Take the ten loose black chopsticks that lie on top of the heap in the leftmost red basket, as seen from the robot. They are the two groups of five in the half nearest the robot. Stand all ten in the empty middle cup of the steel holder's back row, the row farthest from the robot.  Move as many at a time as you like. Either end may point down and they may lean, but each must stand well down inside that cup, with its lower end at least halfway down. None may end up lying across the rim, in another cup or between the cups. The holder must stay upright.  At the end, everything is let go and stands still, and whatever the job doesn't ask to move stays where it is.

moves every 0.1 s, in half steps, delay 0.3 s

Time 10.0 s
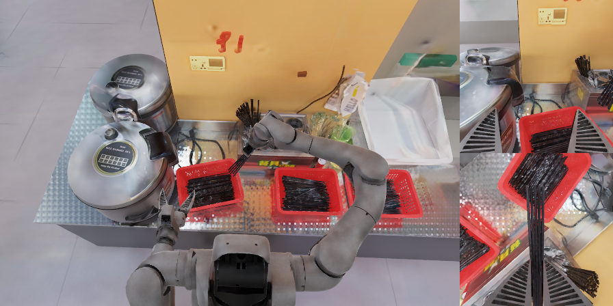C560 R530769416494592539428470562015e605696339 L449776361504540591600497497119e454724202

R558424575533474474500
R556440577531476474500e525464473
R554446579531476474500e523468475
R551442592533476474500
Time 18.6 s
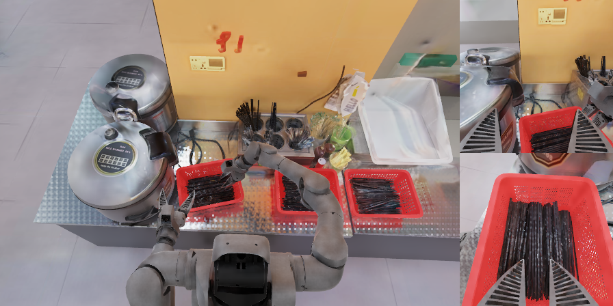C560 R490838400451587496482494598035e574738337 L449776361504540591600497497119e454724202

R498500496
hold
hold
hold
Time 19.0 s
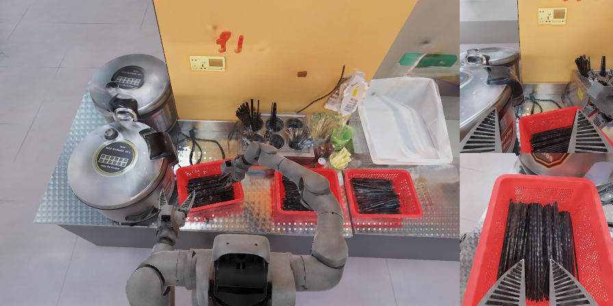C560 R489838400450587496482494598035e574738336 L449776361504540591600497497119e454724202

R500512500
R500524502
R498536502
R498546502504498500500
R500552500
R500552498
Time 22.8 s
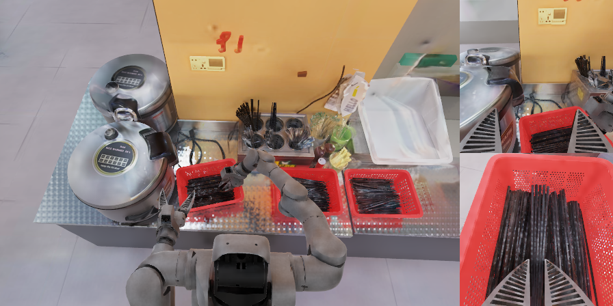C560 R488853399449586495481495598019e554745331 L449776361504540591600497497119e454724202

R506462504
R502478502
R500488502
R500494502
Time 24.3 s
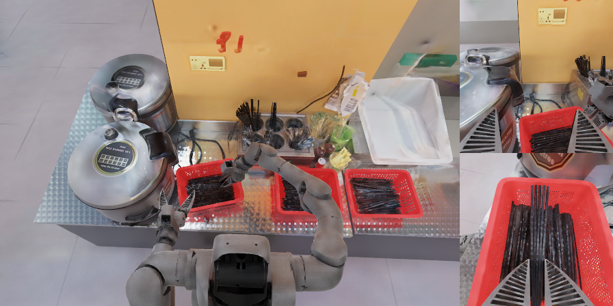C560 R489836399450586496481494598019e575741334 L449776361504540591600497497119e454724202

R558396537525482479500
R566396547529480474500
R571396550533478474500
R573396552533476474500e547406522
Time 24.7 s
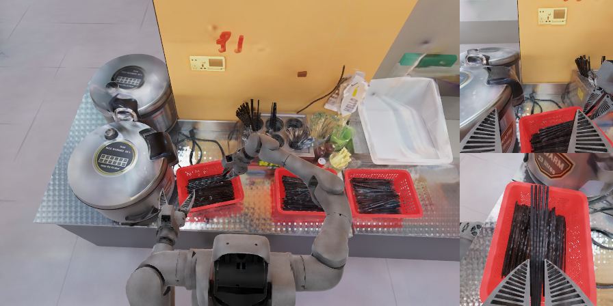C560 R495818401458591501472487595019e584733338 L449776361504540591600497497119e454724202

R575398552533476474500e545400518
R571386558535476474500
R571388556535476474500
R571394550533476472500
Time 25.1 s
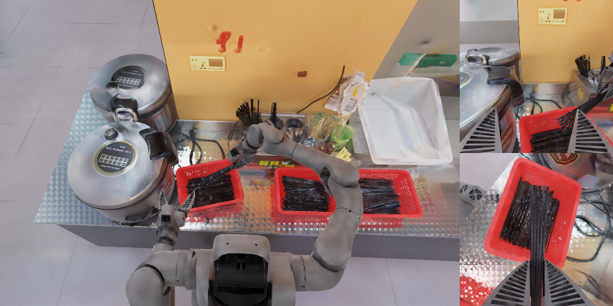C560 R508800409473595514455475586019e592718341 L449776361504540591600497497119e454724202

R571396550531476472500e534410492
R569396551531476474500e535408488
R567386559535476474500
R565396561535476474500
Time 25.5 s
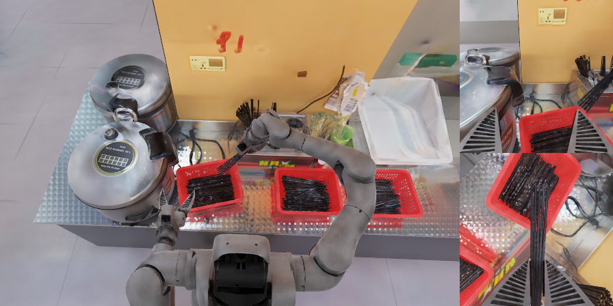C560 R520781418485594529439468572019e598704342 L449776361504540591600497497119e454724202

R567410557533476474500
R567424559531476474500e531444472
R563432563531476474500e529446470
R558426575533476472500
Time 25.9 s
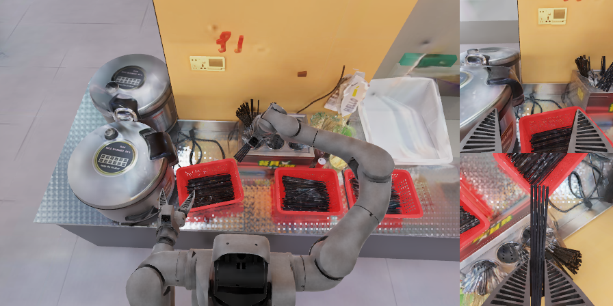C560 R535760429497587550420468551019e606688339 L449776361504540591600497497119e454724202

R556438575533476474500
R558458575531476474500
R558468577529476474500
R550478574527480477500
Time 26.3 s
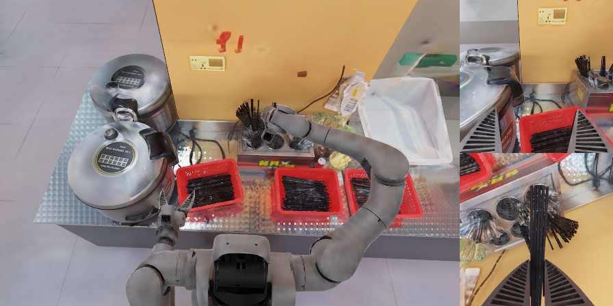C560 R548747443502574567408475531019e611681334 L449776361504540591600497497119e454724202

R546486568523482479500
R535498554517486483500
R530506544513488485500
R520510529509492489500
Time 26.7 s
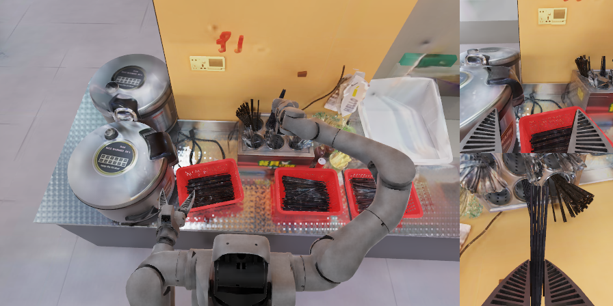C560 R558740458502558582402487512019e615682330 L449776361504540591600497497119e454724202

R515510519506494494500
R507508510
R506508504
R502508500
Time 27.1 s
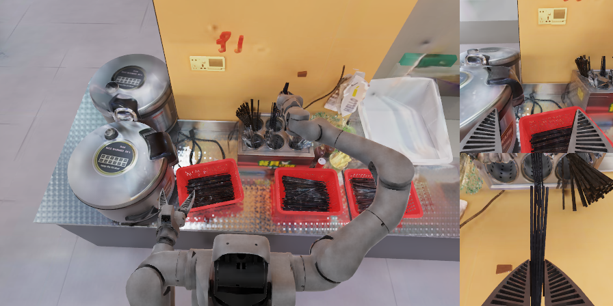C560 R562739466501550586400495504019e616684329 L449776361504540591600497497119e454724202

R502508500
R502508498
R502508498
R500506500
R498504500
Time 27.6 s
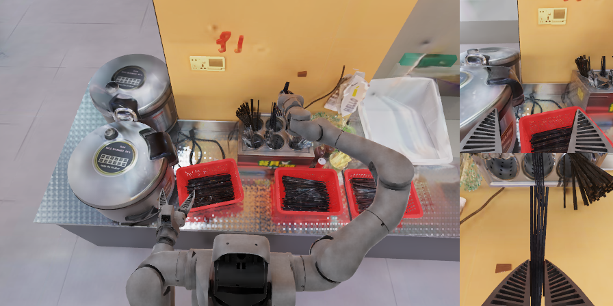C560 R563739467500549587400495503019e616684329 L449776361504540591600497497119e454724202

hold
hold
hold
R500518508498500500500
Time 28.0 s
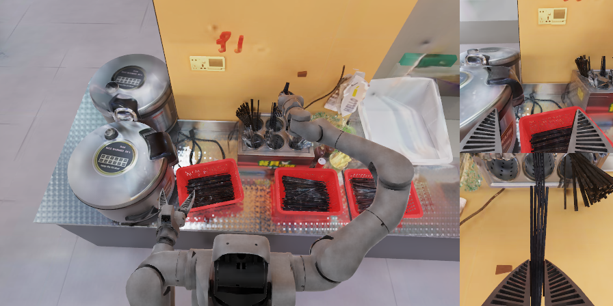C560 R563740467500549587400496503019e616685329 L449776361504540591600497497119e454724202

R499536516496500500500
R499560524492500500500
R499576528490500501500
R499598524488502501500
R497612520490502501500
R497616510492500500500e475562519
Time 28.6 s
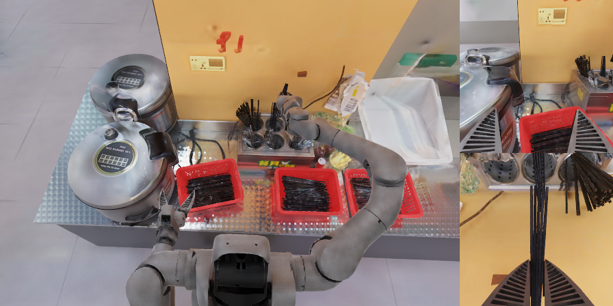C560 R563747471500551586400496502019e613687332 L449776361504540591600497497119e454724202

R498616504492500500500e479566513
R500620500492500500500
R498620500492500500500
R496598502
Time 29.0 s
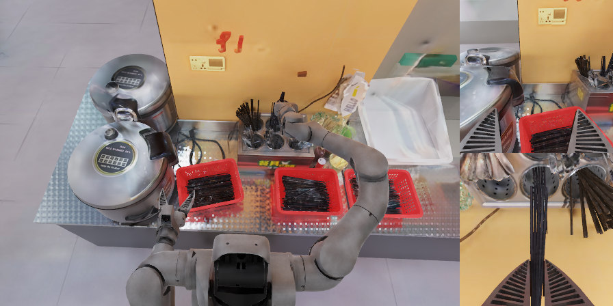C560 R564767475500556583400496503019e608696337 L449776361504540591600497497119e454724202

R498582500
R498562500498500500500
R500552500
R500534502498500500500
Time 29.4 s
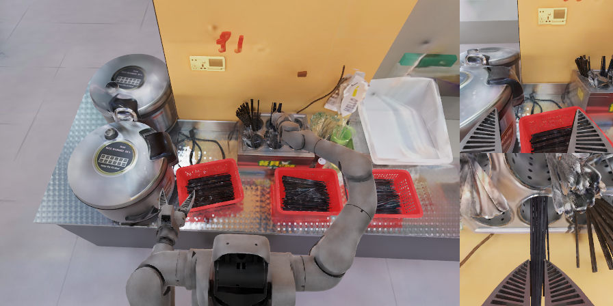C560 R563786476500559580400496503019e604705339 L449776361504540591600497497119e454724202

R500526500
R500516500
R500510500
R500502502500502500518
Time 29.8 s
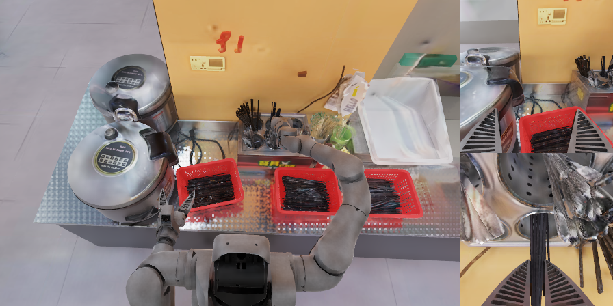C560 R563797476500560580400496503019e600711339 L449776361504540591600497497119e454724202

R500500502500502500518
R500500502500500502513
hold
hold
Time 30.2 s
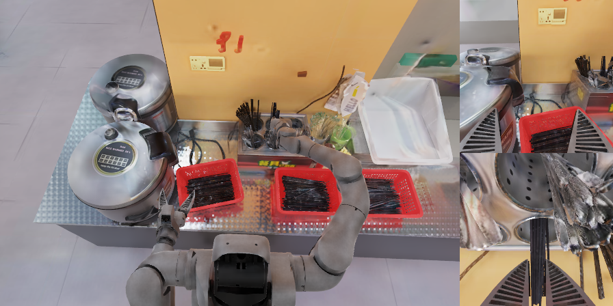C560 R563799476500561579400496503023e600712340 L449776361504540591600497497119e454724202

hold
hold
hold
hold
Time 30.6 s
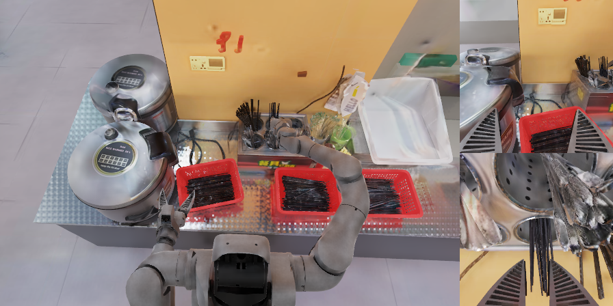C560 R563799476500561579400496503035e600712340 L449776361504540591600497497119e454724202

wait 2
R499482490
R499464482
R500438470
R502424460
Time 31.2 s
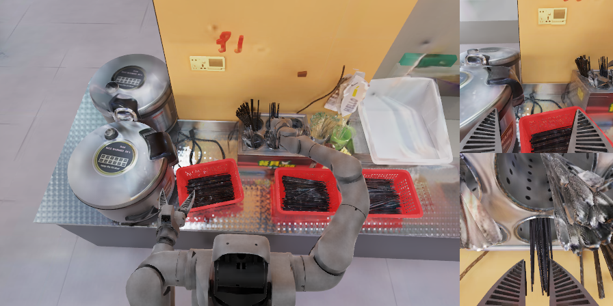C560 R563799475499561579400495503035e601711339 L449776361504540591600497497119e454724202

R501416444500500498511
R500414432500500498511
R501426438500500500512
R503440448500500500507
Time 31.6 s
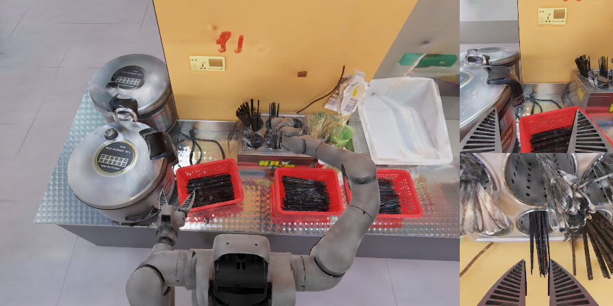C560 R562788468499561579400495503037e607705336 L449776361504540591600497497119e454724202

R504460462500500498507e525492475
R503474474e517500483
R503490486
R502500494
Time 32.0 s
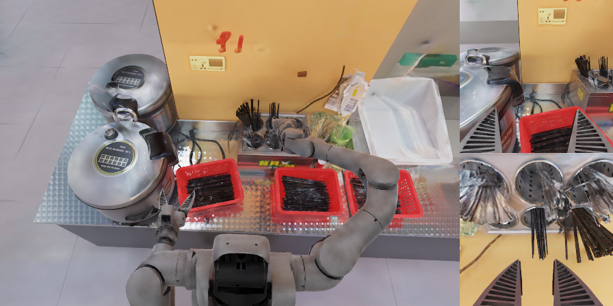C560 R562775457499561579400495503051e616698330 L449776361504540591600497497119e454724202

hold
hold
hold
hold
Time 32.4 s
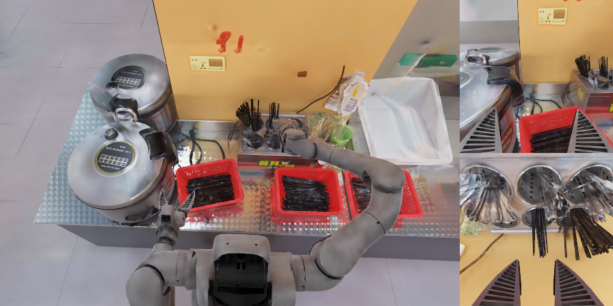C560 R562773455500561579400495503054e617698328 L449776361504540591600497497119e454724202

hold
hold
hold
hold
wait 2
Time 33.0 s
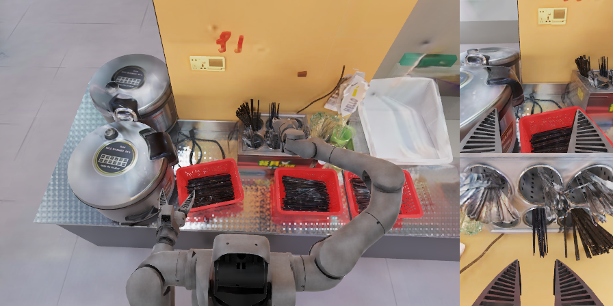C560 R562773455500561579400496503054e617698328 L449776361504540591600497497119e454724202

hold
hold
hold
hold
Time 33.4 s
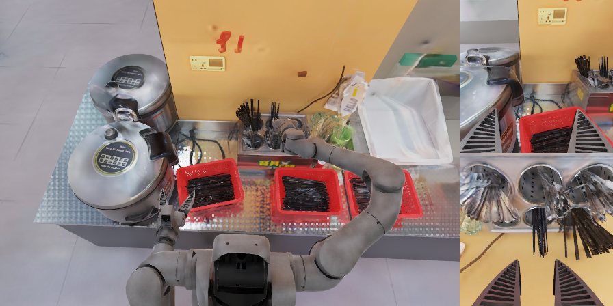C560 R562772455500561579400496503054e617698328 L449776361504540591600497497119e454724202

done
